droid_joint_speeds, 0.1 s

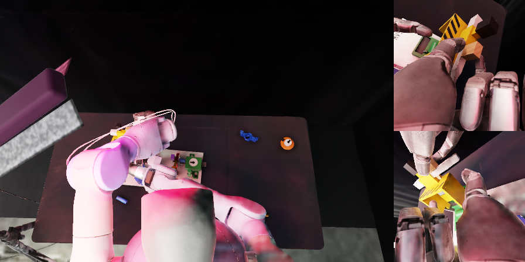R joints 47 -1 21 78 108 -3 19, 481 207 149, 98 19 -9, 19 -98 -2, 68, tips -60 -50 201, -58 -131 203, -28 -74 101, -8 -76 93, 11 -84 84. L joints 117 -1 -63 70 -91 46 -11, 548 232 163, 1 94 -34, 93 -14 -34, 27, tips -48 77 195, -46 113 194, -28 79 96, -7 80 91, 12 87 82. Camera 74 -35 1201, 41 -1 -91, -3 -100 0

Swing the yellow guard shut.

[0.00, 0.00, 0.00, 0.00, 0.00, 0.00, 0.00, 0.26, 0.000, 0.000, 0.000, 0.000, 0.000, 0.000, 0.000, 0.000, 0.000, 0.000, 0.000, 0.000, 0.000, 0.000, 0.000, 0.12, 0.02, -0.01, -0.02, -0.06, 0.01, 0.20, 0.70, 0.000, 0.000, 0.000, 0.000, 0.000, 0.000, 0.000, 0.000, 0.000, 0.000, 0.000, 0.000, 0.000, 0.000, 0.000]
